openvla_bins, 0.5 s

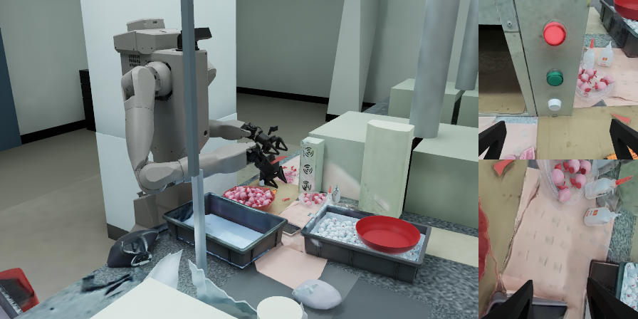R 186 108 1888, 62 66 44, 78 -44 -44, 47. L 221 -45 2203, 77 52 -38, -57 27 -78, 89. Camera 909, 0 -94 -34

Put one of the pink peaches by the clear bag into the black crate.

167 124 160 88 60 134 135 129 128 127 128 128 127 253
